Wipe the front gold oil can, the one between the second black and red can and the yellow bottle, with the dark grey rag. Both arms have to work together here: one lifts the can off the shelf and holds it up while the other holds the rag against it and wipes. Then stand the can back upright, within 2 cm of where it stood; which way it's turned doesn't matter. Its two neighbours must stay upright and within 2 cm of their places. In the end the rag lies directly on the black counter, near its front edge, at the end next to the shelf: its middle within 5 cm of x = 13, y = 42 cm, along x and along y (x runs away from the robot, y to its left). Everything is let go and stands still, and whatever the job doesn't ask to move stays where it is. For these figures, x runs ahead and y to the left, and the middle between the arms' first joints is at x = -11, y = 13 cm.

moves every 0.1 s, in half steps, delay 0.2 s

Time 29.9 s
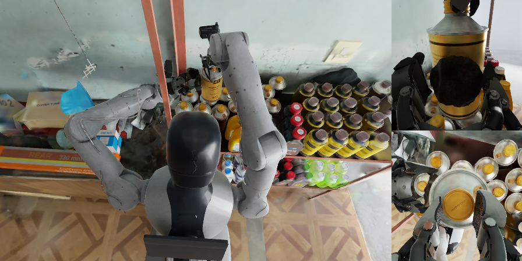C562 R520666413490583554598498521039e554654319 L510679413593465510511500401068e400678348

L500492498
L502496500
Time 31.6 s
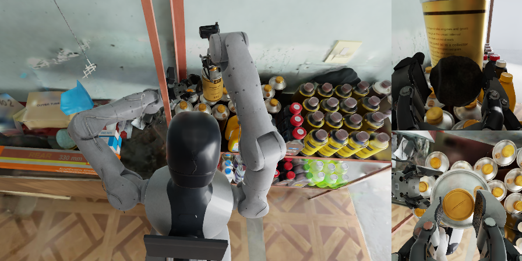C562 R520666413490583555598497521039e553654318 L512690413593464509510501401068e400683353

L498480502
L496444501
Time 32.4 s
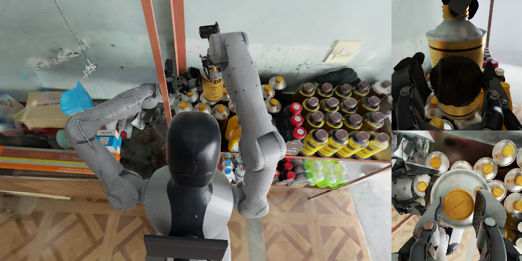C562 R520666413490583555598497521039e553654318 L511678413593464510510500401068e398681350

L509576503
L506562501
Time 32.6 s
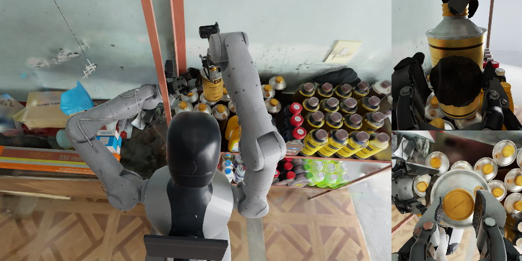C562 R520666413490583555598497521039e553654318 L511680413593463509511501401068e398683351

L504546501e496530515
L504540501e496532515
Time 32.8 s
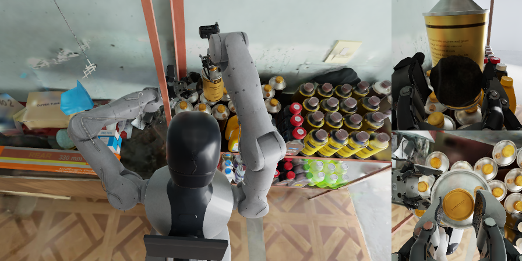C562 R520666413490583555598497521039e553654318 L512689413593464510510500401068e398685353

L501512504
L496478503
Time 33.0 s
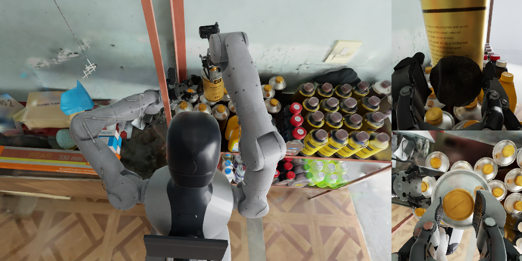C562 R520666413490583555598497521039e553654318 L513692413593464509510501401068e398688354

L492440499
L490422500
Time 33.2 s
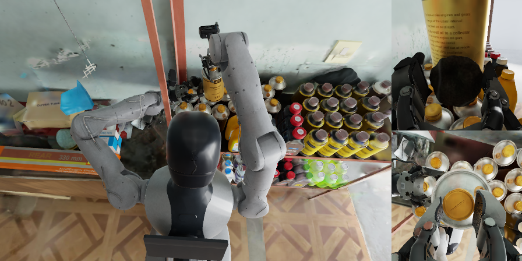C562 R520666413490583555598497521039e553654318 L513691413593465510510500401068e398688354

L492430499
L494448499e488500490
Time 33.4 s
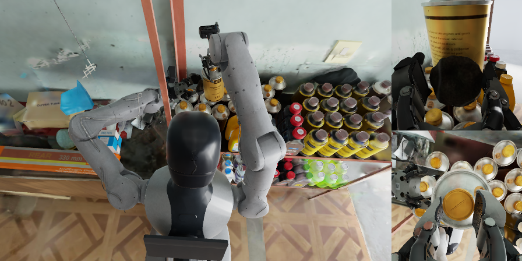C562 R520666413490583555598497521039e553654318 L512684413593465510510499401068e397685352

L498490500e490516502
L502520500
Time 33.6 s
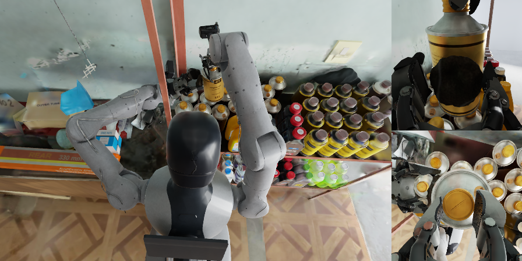C562 R520666413490583555598497521039e553654318 L511680413593465510510500401068e396684351

L507558503
L511576502
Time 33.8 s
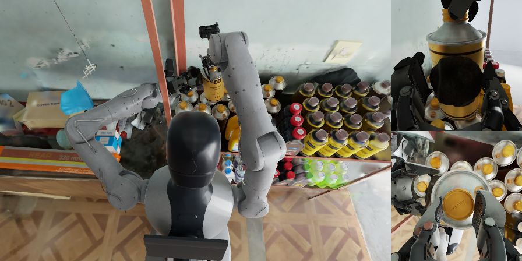C562 R520666413490583555598497521039e553654318 L511678413593464510511501401068e396686351

L508562501
L506546499
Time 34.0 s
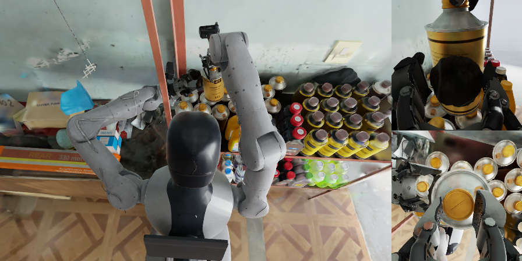C562 R520666413490583555598497521039e553654318 L512685413593463510511501401068e396688353

L506542501e500528514
L504516501e495520507
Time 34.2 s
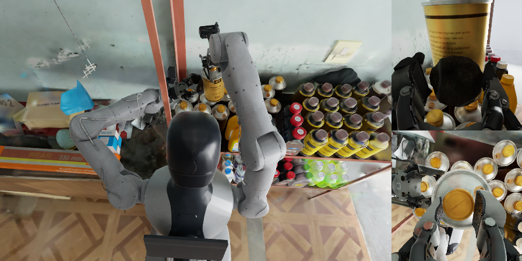C562 R520666413490583555598497521039e553654318 L513689413593464510511501401068e396691355

L498482500
L492440499
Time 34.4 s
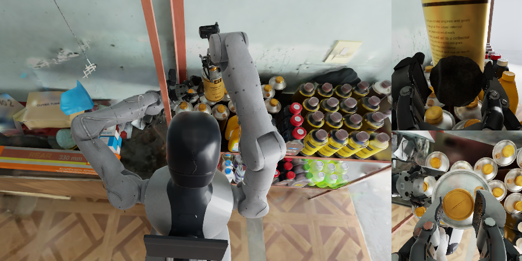C562 R520666413490583555598497521039e553654318 L513692413593464510510500401068e396692355

L491422497
L477416496
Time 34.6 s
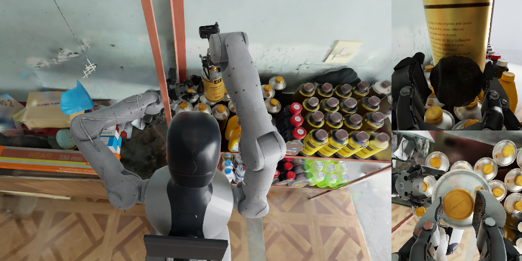C562 R520666413490583555598497521038e553654318 L513688413593465510510499401068e396691354

L467422493
L474454500e479504483
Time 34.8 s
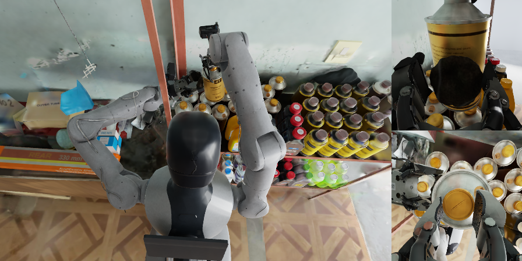C562 R520666413490583555598497521038e553654318 L512682413593465510510499401068e395689352

L488486504e489512498
L497504505
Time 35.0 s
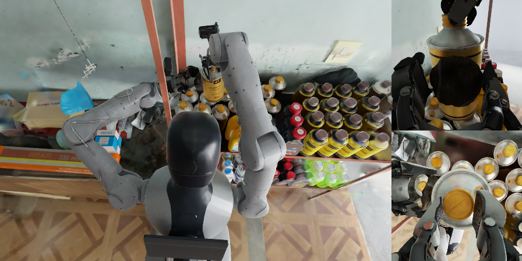C562 R520666413490583554598498522038e553654318 L509675412593465509510500400068e393688350

L497504505
L496502503
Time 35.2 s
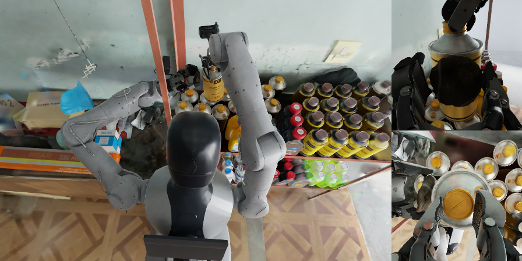C562 R520666413490583554598498521038e553654318 L509674412593464509510500400068e392689350

L496502503
hold
hold
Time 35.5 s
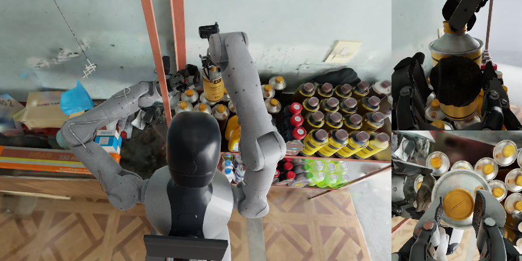C562 R520666413490583555598498521038e553654318 L508674412593464509510500401068e392689349

hold
R501502496 L478510501498498502490
R505502491 L456516503499496504490
R507500483 L438518506499494504490
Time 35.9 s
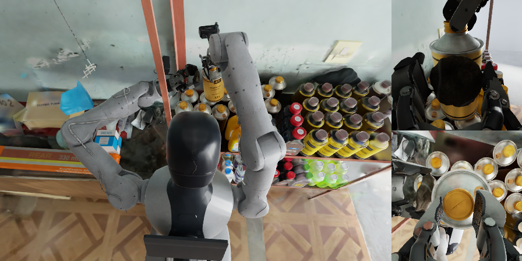C562 R520666413490583554598497521038e553654318 L507675412593465510511500401068e390689348

R509498478501500504490 L432520505499494506490
R508500474 L430522503497492507490
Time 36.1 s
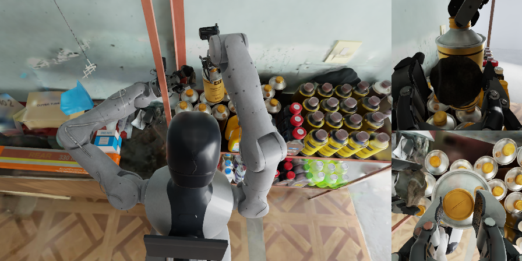C562 R521667412491583554598497521038e554653316 L501677413594467512513500401068e387691345

R505498483 L454512501499494504490e469526472
R508498476 L454512501499496504490e472530474
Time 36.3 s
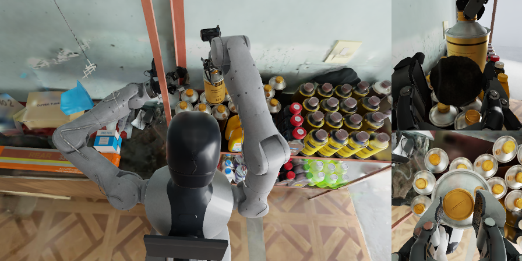C562 R522667410490583554598498521038e556653314 L494679414594470515515499401068e383693342

R511502468501500504490 L441516501499496506490
R514502459 L428520505499492506490
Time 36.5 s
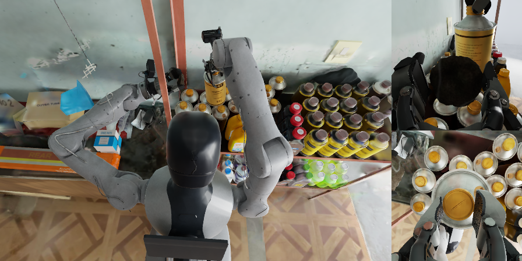C562 R523667409490583554598498521038e557652312 L491681413594471516516499401068e381695339

R510498472 L454512503499494504490
R511500468503498504490 L454512501498494502490
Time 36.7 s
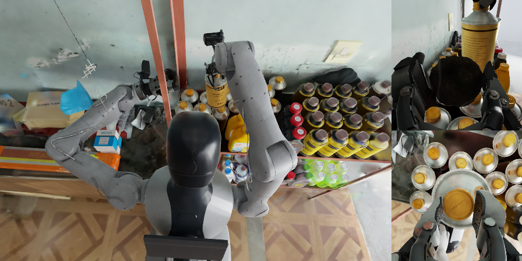C562 R524668405489583554598499521038e559651307 L482683414595474519519499402068e377698335

R514504459 L441516499499494504490
R518504450501498506490 L428522505499492506490
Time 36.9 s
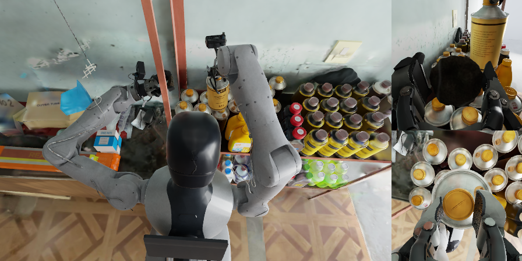C562 R525668403489583555598500521038e561651305 L480684414595475520520499402068e375699333

R511500466 L452512504501496504490
R511500466 L454516503499494506490
